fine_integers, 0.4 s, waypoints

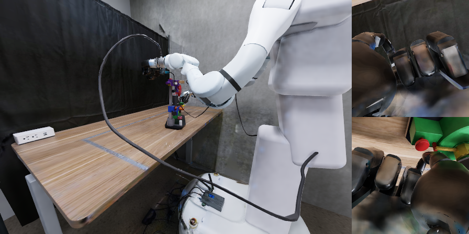R 599 -182 99, 11 49 -86, -98 22 0, 0, tips -15 -157 236, -17 -163 237, -5 -143 145, 21 -137 143, 37 -147 131. L 645 128 324, 58 -26 -77, 78 44 44, 0, tips -34 165 220, -38 173 223, -20 155 132, 0 156 130, 15 166 116. Camera 20 779 294, 52 -82 -26, -84 -54 0
59881,-18226,9884,-16800,21054,4538,0,-1478,-15725,23608,-1685,-16347,23687,-514,-14259,14470,2061,-13748,14334,3666,-14740,13109,64532,12792,32366,13787,20389,1573,0,-3424,16532,22025,-3756,17260,22282,-1979,15468,13239,16,15576,13027,1473,16590,11579

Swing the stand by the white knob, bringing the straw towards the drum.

59859,-18185,9871,-16817,21044,4560,0,-1478,-15725,23608,-1703,-16419,23729,-505,-14239,14489,2054,-13760,14316,3663,-14747,13104,58122,20381,22851,13690,19881,-1502,0,-3419,16540,22018,-3755,17259,22281,-1979,15469,13238,19,15571,13034,1473,16590,11579
